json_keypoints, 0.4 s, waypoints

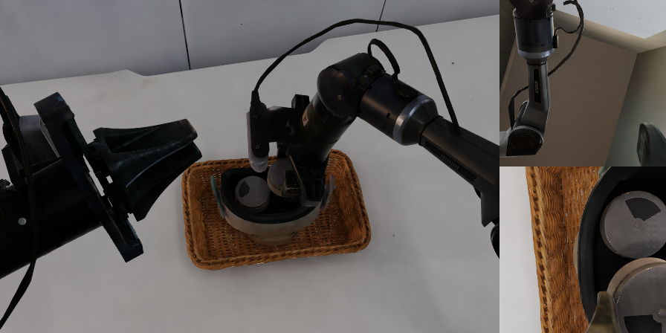R 371 -71 183, 5 27 -96, 99 -16 0, 56. L 240 72 535, 31 -95 3, 32 13 94, 14. Camera 8 62 926, 46 -10 -89, -21 -98 0
{"right": {"points": [365.2, -102.4, 298.8, 333.1, -64.6, 183.1, 408.1, -76.6, 183.3]}, "left": {"points": [202.6, 185.5, 531.7, 246.0, 74.0, 551.1, 234.8, 69.4, 518.9]}}

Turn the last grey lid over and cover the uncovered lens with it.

{"right": {"points": [367.6, -103.0, 290.5, 353.9, -73.1, 173.7, 389.4, -78.0, 173.8]}, "left": {"points": [202.6, 185.6, 531.6, 245.8, 74.0, 550.8, 234.9, 69.5, 519.1]}}
